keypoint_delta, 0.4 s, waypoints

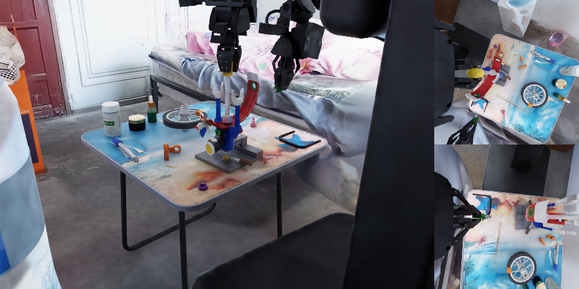R 189 298 1107, -17 97 -17, -70 0 72, 7. L 29 207 947, 0 100 1, 48 0 88, 24. Camera 461, 0 40 92, 100 0 0

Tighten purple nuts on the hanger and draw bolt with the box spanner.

R500500500495500505505500495 L500497501489500479512500521
